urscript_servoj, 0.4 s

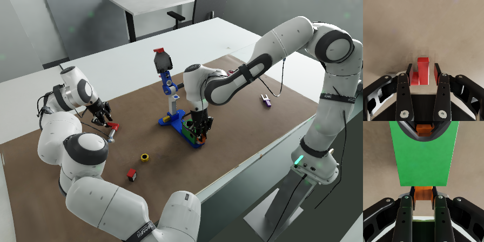R joints 12 15 39 -114 2 117 50, 320 32 74, -26 0 -96, 1 -100 0, 25. L joints 33 68 -72 -68 47 98 -62, 719 340 35, -12 -25 -96, 64 -76 12, 41. Camera -175 522 868, 57 -42 -70, -59 -81 0
servoj([0.2038, 0.2690, 0.6745, -1.9947, 0.0313, 2.0406, 0.8646]) # right
rq_move(183) # right
servoj([0.5778, 1.1800, -1.2499, -1.1837, 0.8166, 1.7145, -1.0907]) # left
rq_move(134) # left

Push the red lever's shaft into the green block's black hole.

rq_move(255) # right
servoj([0.5738, 1.1981, -1.2395, -1.1871, 0.8254, 1.7375, -1.0916]) # left
rq_move(133) # left
